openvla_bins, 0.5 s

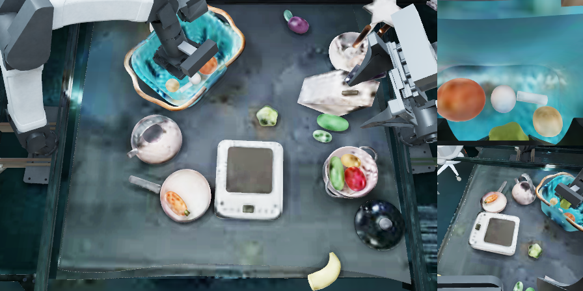R 238 -70 543, -73 29 62, -14 -95 28, 74. L -109 -211 863, 21 45 87, -67 71 -20, 44. Camera 801, 0 -27 -96

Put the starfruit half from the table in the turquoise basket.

128 128 128 128 128 128 255 129 126 123 128 130 126 213
